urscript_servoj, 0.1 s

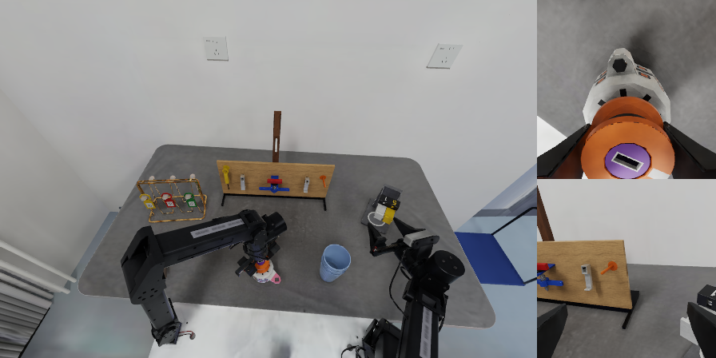R joints -34 42 20 17 -55 2, 285 -321 241, 93 35 -9, 34 -93 -12, 90. L joints -51 99 76 -63 2 -100, 195 40 99, -1 -7 -100, 75 -66 4, 54. Camera -101 2 845, 67 4 -75, 7 -100 1
servoj([-0.5958, 0.7291, 0.3546, 0.2895, -0.9575, 0.0434]) # right
rq_move(0) # right
servoj([-0.8900, 1.7203, 1.3250, -1.0964, 0.0391, -1.7504]) # left
rq_move(104) # left

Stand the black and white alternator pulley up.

servoj([-0.6217, 0.6909, 0.3441, 0.2361, -0.9824, -0.0921]) # right
rq_move(1) # right
servoj([-0.8912, 1.7268, 1.3204, -1.1409, -0.0029, -1.7424]) # left
rq_move(137) # left
